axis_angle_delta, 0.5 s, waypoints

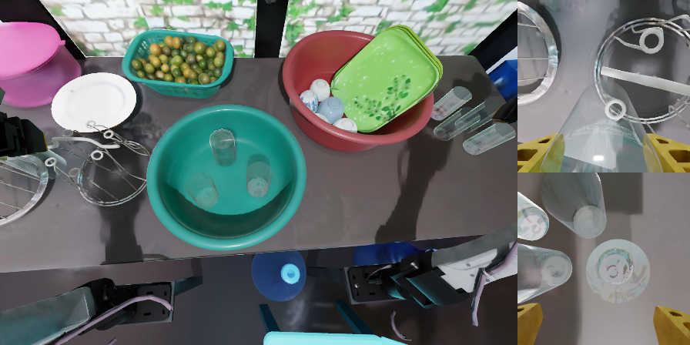R 345 -681 143, 38 -25 -89, -62 -78 -4, 74. L 280 434 219, 24 14 -96, 27 -96 -7, 51. Camera 65 29 570, 39 -7 -92, -7 -100 4

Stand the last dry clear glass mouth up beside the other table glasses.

right position: -0.2 5.8 2.5; rotation: 0.97 -0.23 -0.01 10.6; gripper: 7.4
left position: -0.3 -1.1 7.5; rotation: 0.02 -1.00 0.04 5.0; gripper: 4.0
